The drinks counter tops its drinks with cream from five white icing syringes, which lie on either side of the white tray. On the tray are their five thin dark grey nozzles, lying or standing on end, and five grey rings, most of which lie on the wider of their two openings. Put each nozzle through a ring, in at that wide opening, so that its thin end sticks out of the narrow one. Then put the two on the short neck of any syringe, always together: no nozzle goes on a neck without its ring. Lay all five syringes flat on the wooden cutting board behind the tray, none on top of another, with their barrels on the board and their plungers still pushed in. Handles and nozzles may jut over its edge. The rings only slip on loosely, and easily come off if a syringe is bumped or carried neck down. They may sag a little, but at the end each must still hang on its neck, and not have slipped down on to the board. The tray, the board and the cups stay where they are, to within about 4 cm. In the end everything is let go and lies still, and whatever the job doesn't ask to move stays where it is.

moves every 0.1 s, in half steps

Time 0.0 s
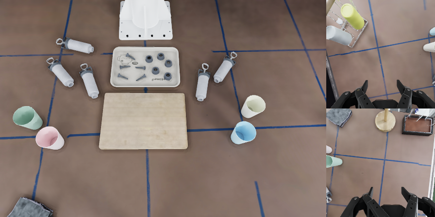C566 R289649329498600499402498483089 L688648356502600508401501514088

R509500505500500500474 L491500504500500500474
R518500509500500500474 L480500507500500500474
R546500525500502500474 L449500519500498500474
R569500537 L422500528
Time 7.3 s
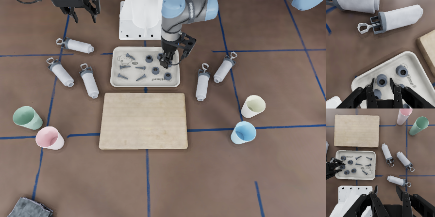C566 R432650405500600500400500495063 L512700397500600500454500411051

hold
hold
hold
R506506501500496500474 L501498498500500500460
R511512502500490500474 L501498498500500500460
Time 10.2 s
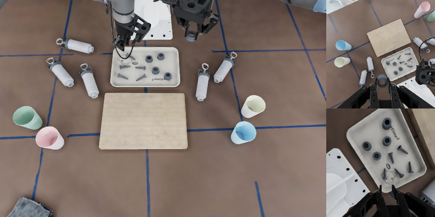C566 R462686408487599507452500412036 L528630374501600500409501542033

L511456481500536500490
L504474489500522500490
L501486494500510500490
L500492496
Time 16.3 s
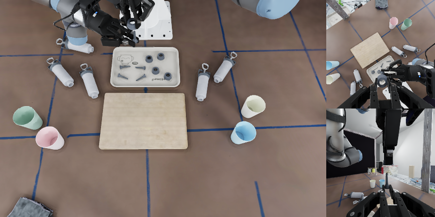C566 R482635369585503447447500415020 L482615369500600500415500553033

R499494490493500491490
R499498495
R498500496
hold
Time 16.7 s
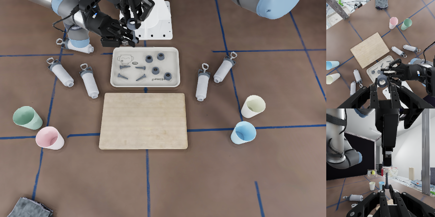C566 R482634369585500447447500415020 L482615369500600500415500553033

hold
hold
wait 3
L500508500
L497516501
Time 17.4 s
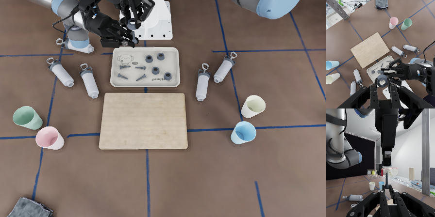C566 R482635368585500447447499415020 L482616369500600500415500553033

L496532502
L493546503
L495558501
L496564500
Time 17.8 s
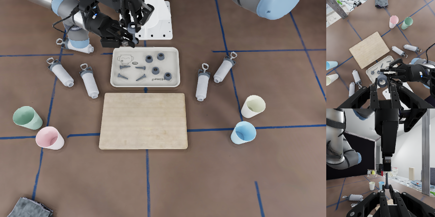C566 R482635368585500447447499415020 L481620370500600500415500553033

L497562501
L498560499
L498550499
L498542499
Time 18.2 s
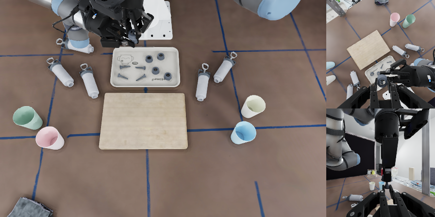C566 R482635368585500447447499415020 L481627370500600500415500553033

L498528499
L498518499
L500510500
L500506500
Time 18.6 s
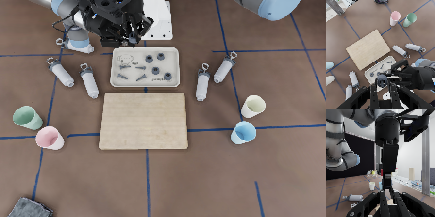C566 R482635368585500447447499415020 L481630370500600500415500553033

hold
hold
hold
hold
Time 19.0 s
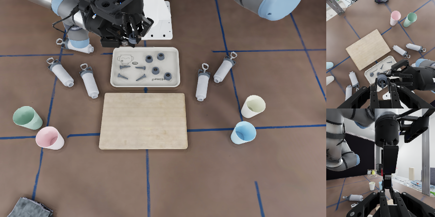C566 R482635368585500447447499415020 L481630370500600500415500553033

L500498500502500501514
L500498500502500501511
L500490500502500501511
L501482498500500500511
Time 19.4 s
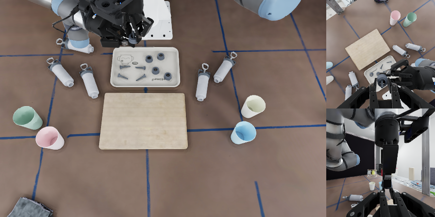C566 R482635368585500447447500415020 L481630370500600500415500553040

L502474497500500500505
L499466497
L498470499
L498478499
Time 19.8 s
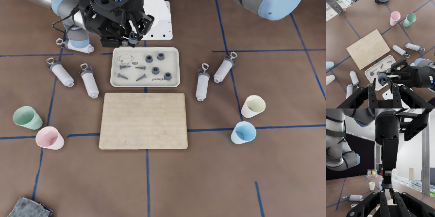C566 R482635368585500447447500415020 L481628370500600500415500553042

L498484499
L498490499
L498492499
L498494499
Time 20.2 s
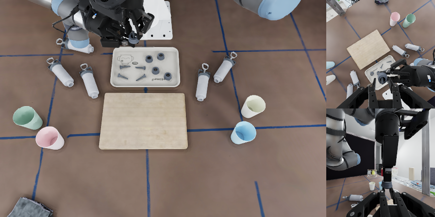C566 R482635368585500447447500415020 L481626370500600500415500553042

L498496499
hold
hold
hold
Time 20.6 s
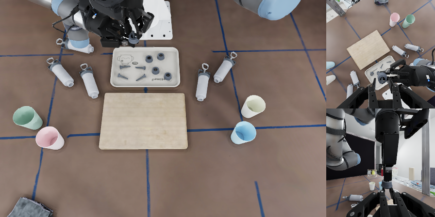C566 R482635368585500447447500415020 L481626370500600500415500553042

L500500500500500500460
L500500500500500500460
L500500500500500500460
L500502500
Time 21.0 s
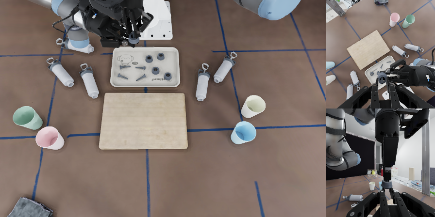C566 R482635368585500447447499415019 L481626370500600500415500553019

L500500500500500500474
L500500500500500500489
L500500500500500500495
L500500500500500500495
L500500500500500500495
hold
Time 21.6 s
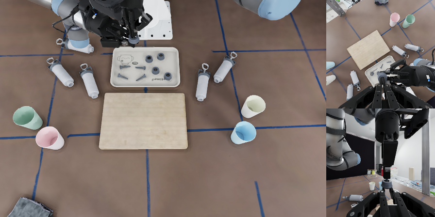C566 R482635368585500447447500415019 L481626369500600500415500553006

R500500500500500500514
R500500500500500500506 L500498500
R500500500500500500506 L500500500
R500500500500500500506
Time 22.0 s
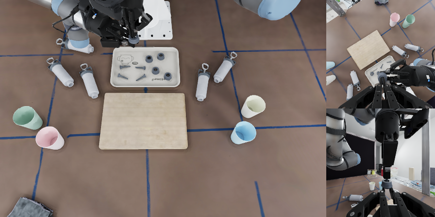C566 R482635368585500447447499415025 L481626369500600500415500553006

R500500500500500500506 L500490500
L500478500
L500456500
L500436500
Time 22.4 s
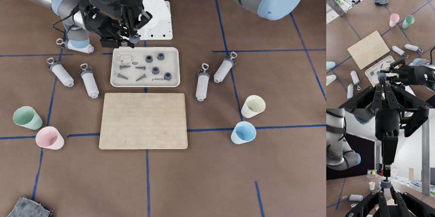C566 R482635368585500447447499415025 L481623369500600500415500553006

L500420500
L500410500
R492504505 L505404503
R485510510 L508400507
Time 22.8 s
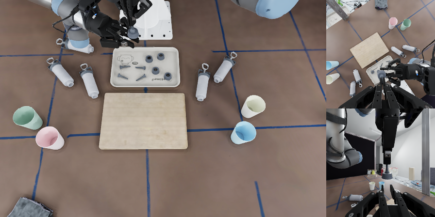C566 R482635368585500447447499415025 L481613370500600500415500553006

R462524521503500502500 L513416513
R442538531506500506500 L519434516
R424552526522502518500 L515458514
R413560518539502528500 L513476510
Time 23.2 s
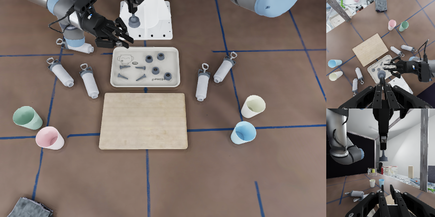C566 R476639371585504447447501415025 L483605371500600500415500553006

R401572501561506546500 L506486506
R393582487579510559500 L503494502
R383588477589518570500 L502496501
R378592471595522578500
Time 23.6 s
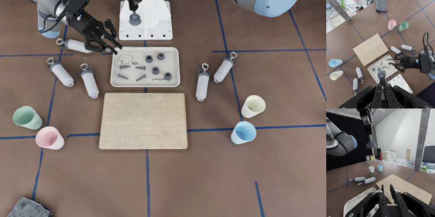C566 R464649370579538451443513419025 L483603372500600500415500553006

R370594469598530582500
R365594468597536586500
R362592469594542589500
R361588471590544591500
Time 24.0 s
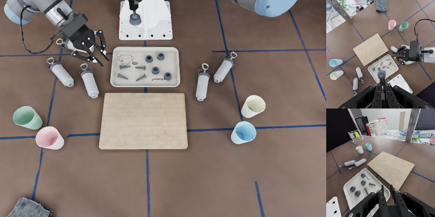C566 R449662366551579467428519433025 L483603372500600500415500553006

R369582473584546590500
R375578474576546587500
R399578482561540574500
R419584484547532561500
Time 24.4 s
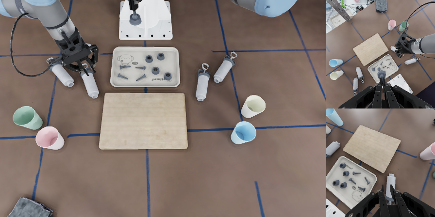C566 R435673363514598490412508452025 L483603372500600500415500553006

R445574490532522540500
R466564494518514525500
R481542496511508513500
R492526498505504508500
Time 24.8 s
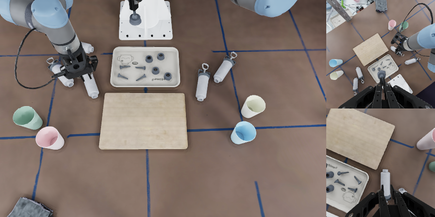C566 R430681362501600499409500459025 L483603372500600500415500553006

R497514498
R498506499
hold
hold
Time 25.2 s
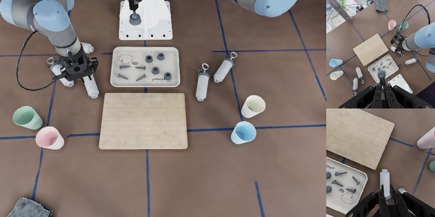C566 R429682362499600500409499460025 L483603372500600500415500553006

hold
hold
R502498501500500500538
R502498501500500500538
R503508499500500500538
